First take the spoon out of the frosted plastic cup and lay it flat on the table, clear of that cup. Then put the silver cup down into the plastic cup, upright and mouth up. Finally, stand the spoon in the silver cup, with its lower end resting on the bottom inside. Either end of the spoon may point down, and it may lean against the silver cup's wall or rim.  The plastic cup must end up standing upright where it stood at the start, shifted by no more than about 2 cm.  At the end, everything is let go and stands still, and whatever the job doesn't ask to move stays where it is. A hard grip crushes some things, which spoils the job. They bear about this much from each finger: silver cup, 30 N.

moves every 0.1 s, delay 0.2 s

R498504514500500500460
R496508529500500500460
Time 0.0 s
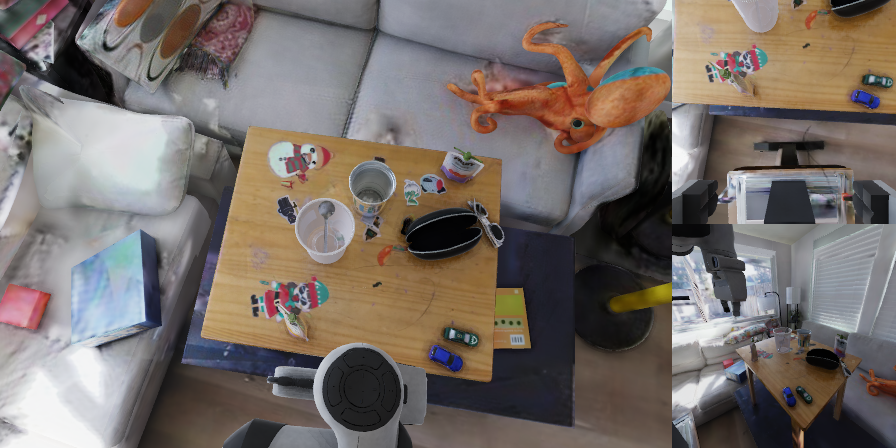C572 R504684248498600498599502490078e496596136

R494511537500500500460
R492516546499500500482
R490520551
R489521554497501500500
R489522556497502500500
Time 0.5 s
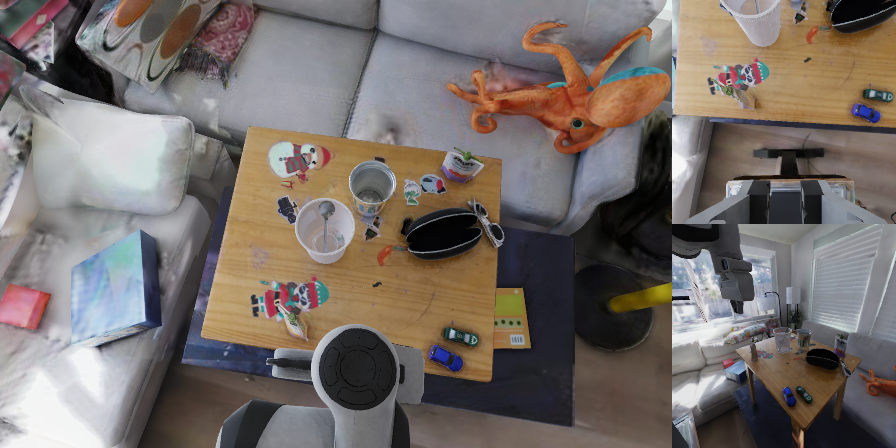C572 R503685258499600501600501491019e496593145

R489521556497502500500
R489521556
R489520555
R489520555
R489520555
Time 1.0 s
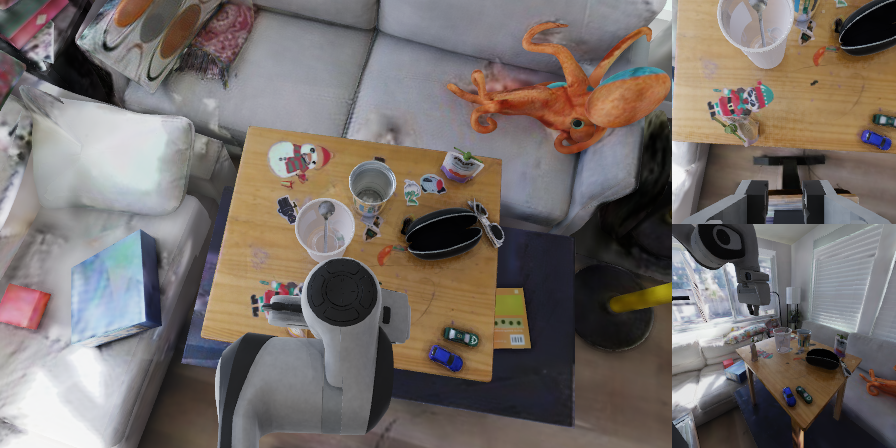C572 R500690275500600500600500490019e497590166

R490520555500501500500
R490520555
R490521555
R491521554
R491523555
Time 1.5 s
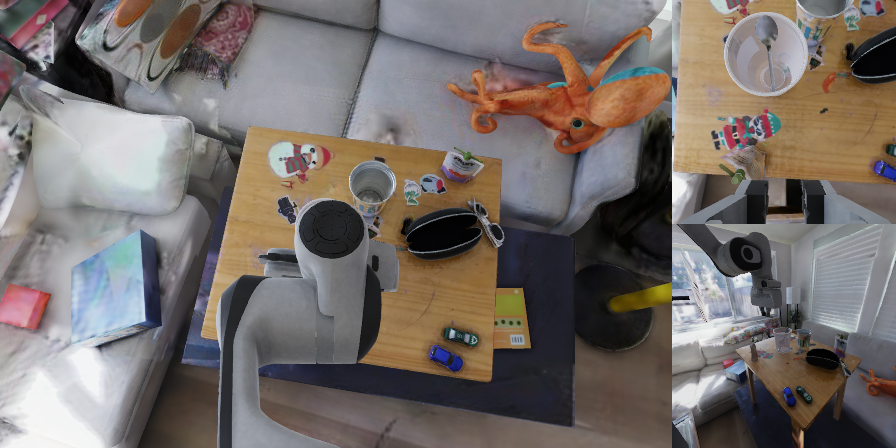C572 R497695293499600500599501490019e498592185

R492523554
R493528553
R494531550
R496531545
R497527537500501498500
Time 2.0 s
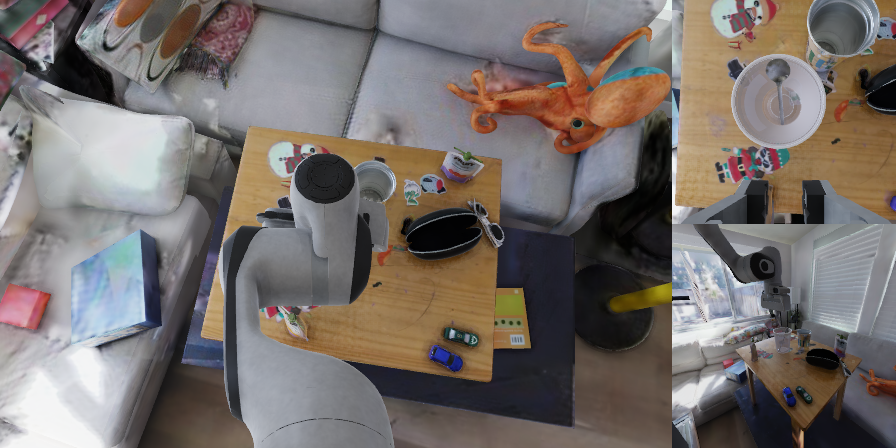C572 R495700308498600500599502490019e498597200

R498525530
R499522523
R500520519
R500518516
R501516514
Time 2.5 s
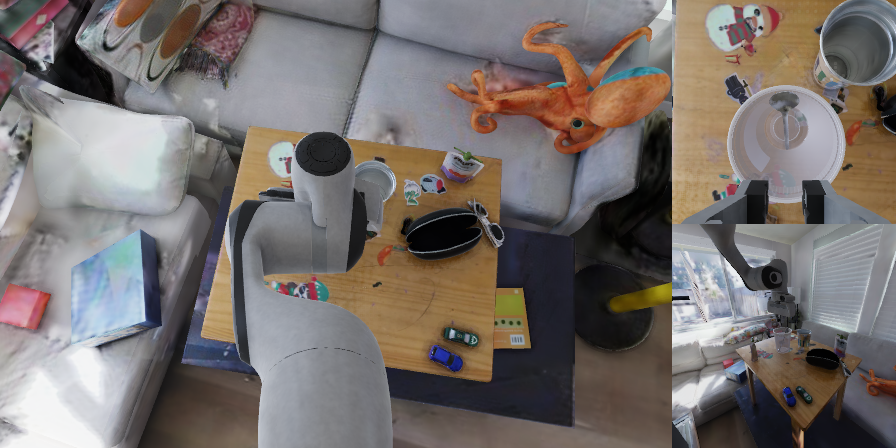C572 R494709319498600500599502489019e498604212

R501515513
R501514512
R501514512
R501514512
R501512510
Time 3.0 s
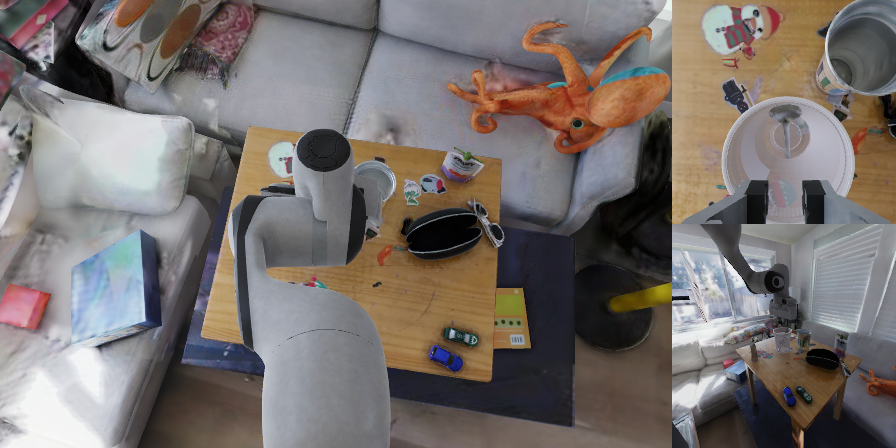C572 R494712322498600500599502489019e498607216

R501510509
R501508507
R501507506
R501506505
R501506505
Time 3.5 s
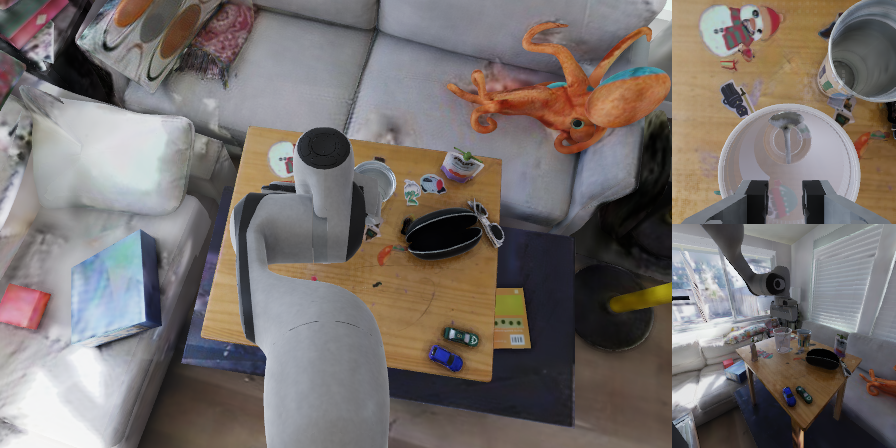C572 R494714323498600500599502489019e498608217

R500506505
R500505504
R500503502
hold
hold
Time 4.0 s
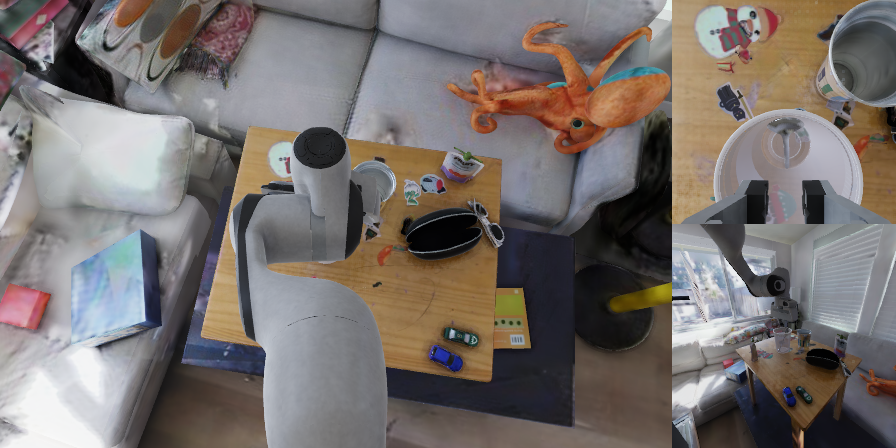C572 R494716324500600500599500489019e498609219

R501498499
R501498499
R501498499
R501499499
R501499498
R500499498
R500499498
R500499498
R500513503500498500500
R501525506500496500500
R501533509500495500500
R501531509500495500500
R501529508500496501500
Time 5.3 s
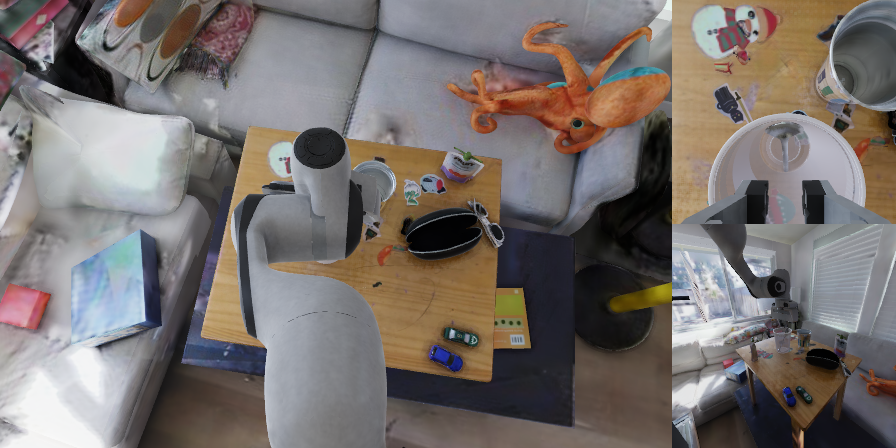C572 R494719325500600500599500490019e498611220

R501525508500497501500
R501521507
R501519506
R502517506
R502515506
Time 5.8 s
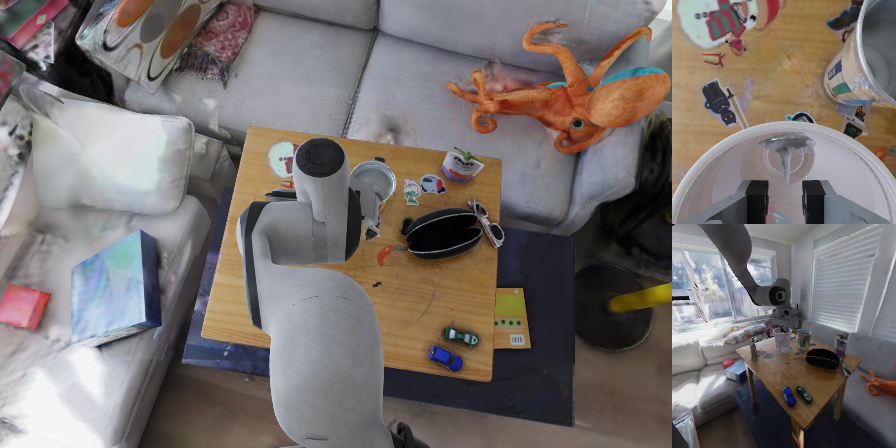C572 R494728326500600500600500491019e498614225

R502514506
R501514506
R501514506
R501512506
R501509505
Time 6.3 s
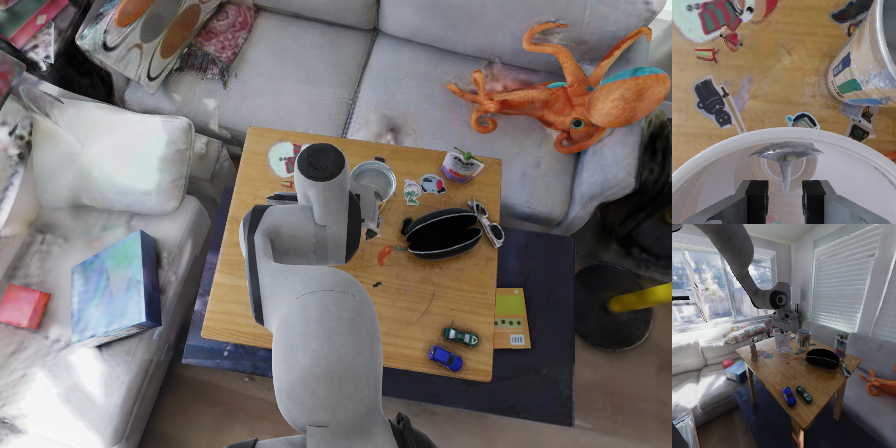C572 R495732326500600500600500491019e498616226

R501506505
R501505505
R501504505
R501504505
R501504504
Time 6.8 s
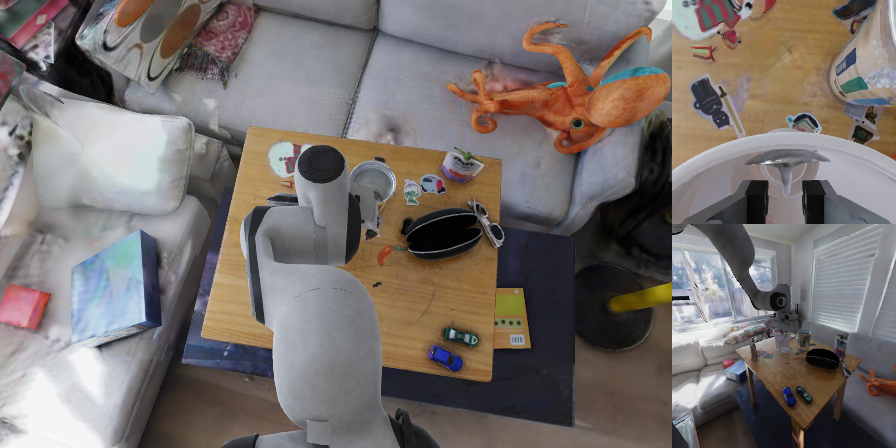C572 R495733326500600500600500492019e498617227

R501504503
R501503502
hold
hold
R501502499
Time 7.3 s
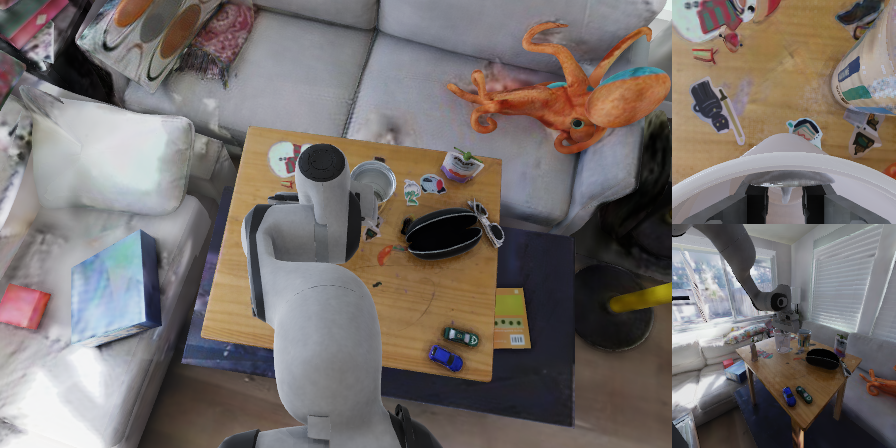C572 R495733327500600500600500493019e498618228

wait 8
R499501499
R499501499
R499501500499500500481
R499501500499500500481
R499501500500500500489
R499501500500500500489
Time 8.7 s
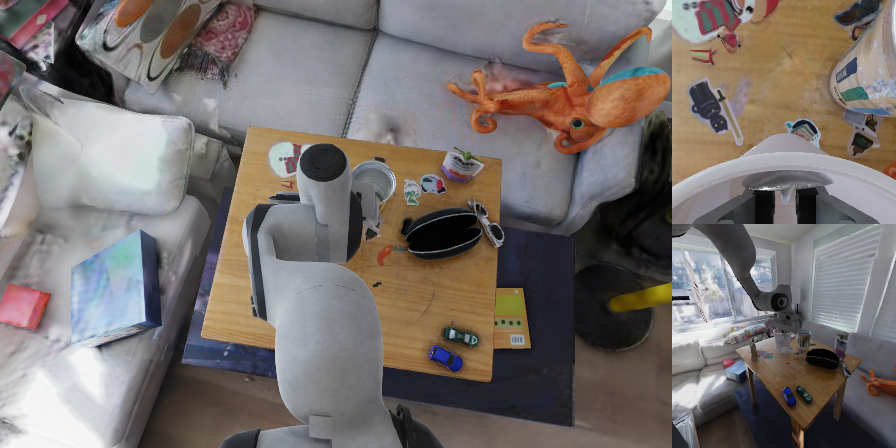C572 R495734327500600500600500493012e498618228

R499501500500500500489
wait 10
R499482501
R499463502
R500442502499505500490
R502422502500510500490
R501429500500510500490
R501426497501516500490
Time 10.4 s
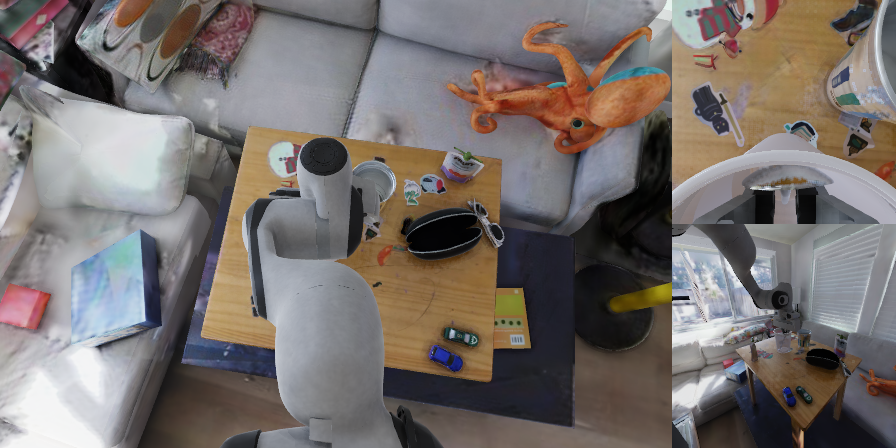C572 R496727329500600499600500491012e498616226

R502428495500521500490
R503428495500524500490
R504426496500525500490
R501442495500518500490
R498459494500512500490
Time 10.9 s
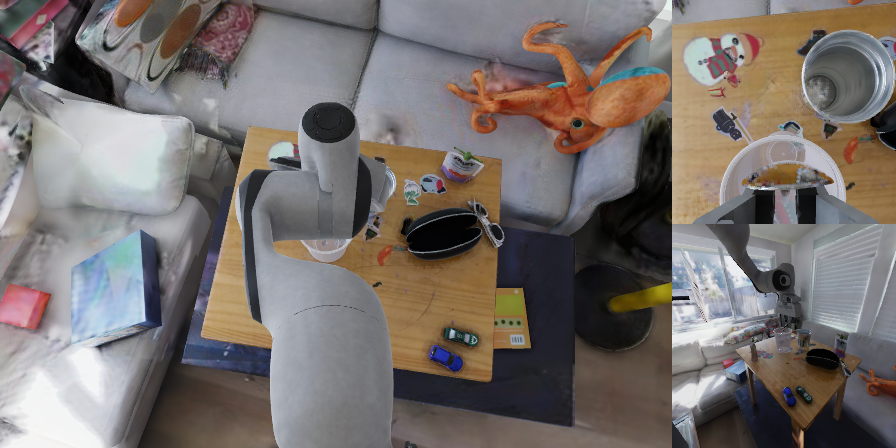C572 R498706331500600500595500469012e498610220

R495474493500507500490
R494482493500504500490
R495484493500503500490
R495484493500503500490
R496484493
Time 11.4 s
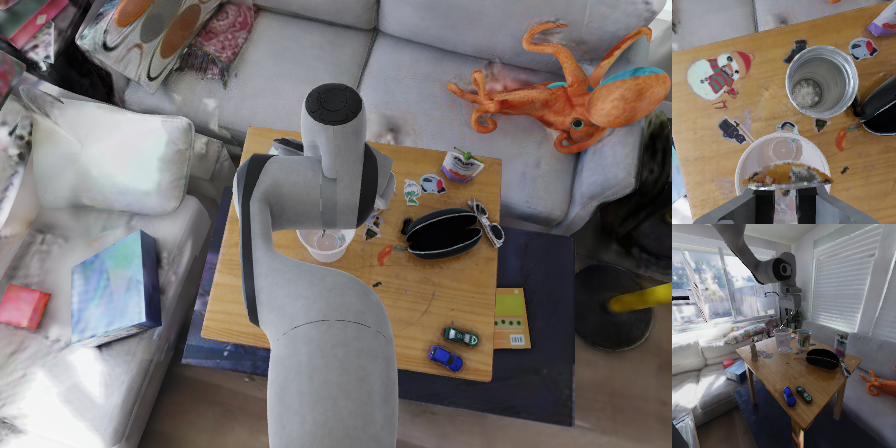C572 R499700331500600500593500462012e498608217

R497485494
R499490495
R500496496
R501502497
R501505498
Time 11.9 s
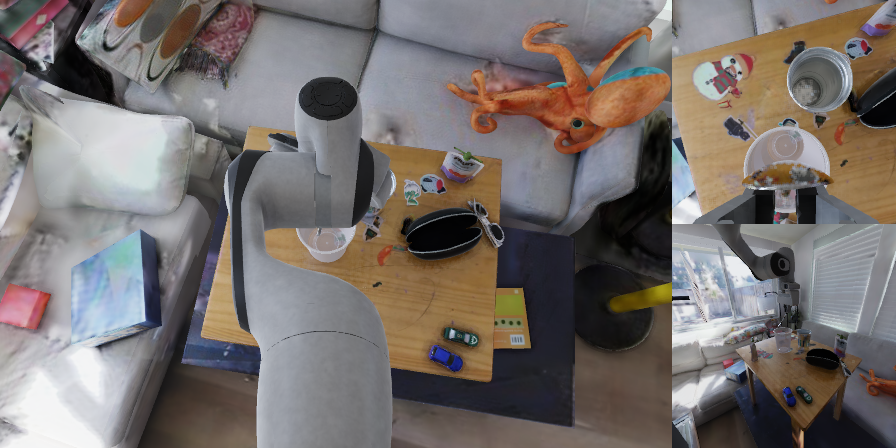C572 R497695330500600500592500460012e497607216

R501505499
R500503501
R500501502
R500500503
R500500503
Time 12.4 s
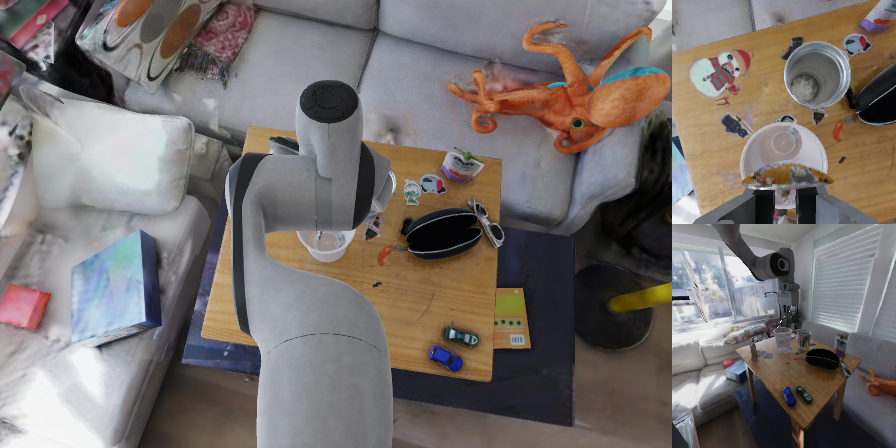C572 R498696328500600499592500460012e497606215

R500500503
R500500502
hold
hold
hold
hold
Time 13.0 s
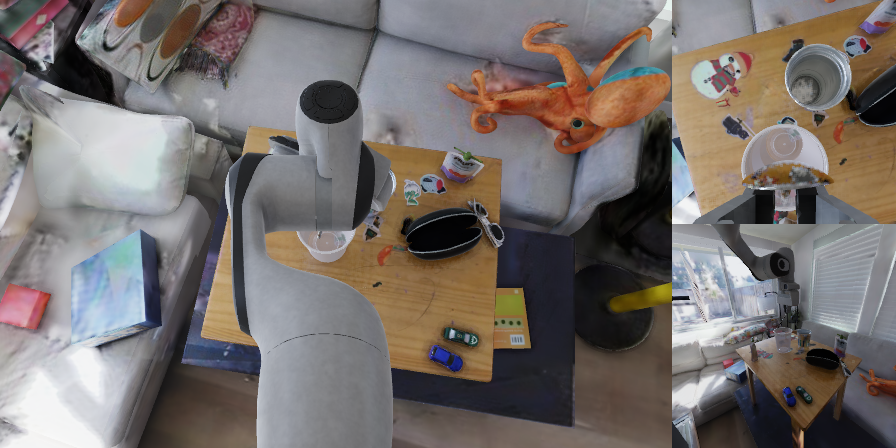C572 R498696329500600500592500460012e498606215

R506506488497505504490
R512510476495511508490
R519514464492516511490
R523514456491518512490
R518507463492514509490
R516506461492514510490
R513505459491515511490
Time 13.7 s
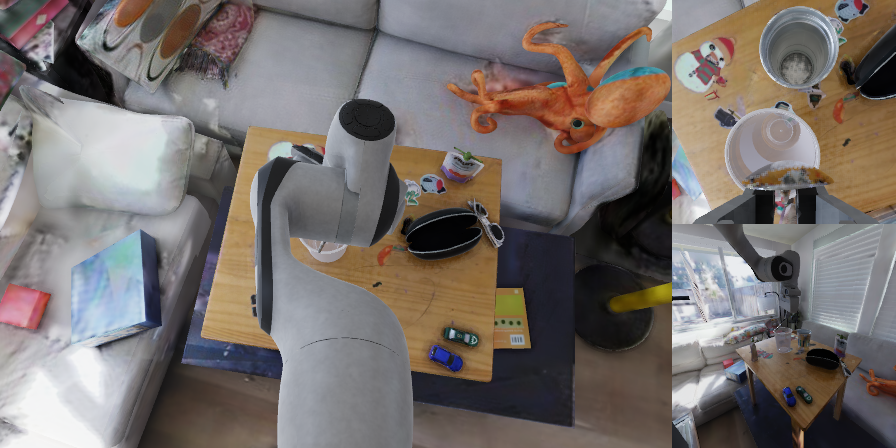C572 R504702320487599494583508445012e500605213

R510503465492512509490
R513505461491514509490
R514506459491515511490
R510504465492512509490
R513506463492513510490
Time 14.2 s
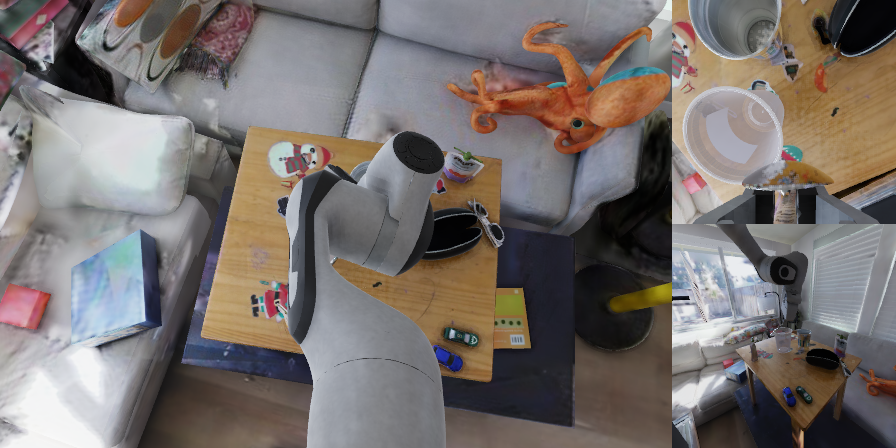C572 R509706309473596490571513431012e504602209

R513507460491515512490
R510504467492512510490
R512508465491513511490
R512510464491515512490
R507507471493511510490
